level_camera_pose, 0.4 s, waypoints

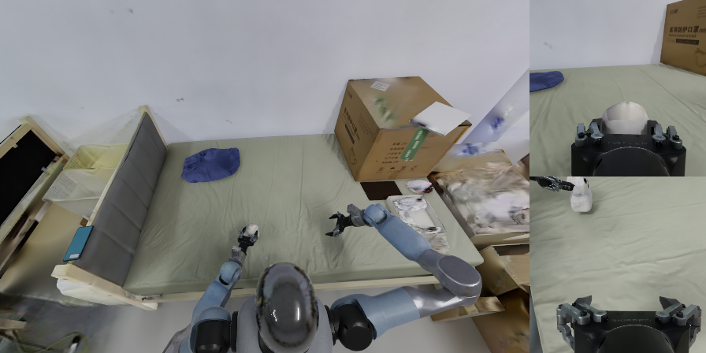R 322 1098 546, -54 82 22, 38 0 93, 102. L -98 1148 569, 29 27 92, 95 0 -30, 62. Camera 1261, -2 77 64, 100 2 0
R580774387446582522538500593102 L476787392529527592595500470062

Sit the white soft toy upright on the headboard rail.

R580774387447582522538500593103 L444763397515531594598509481022
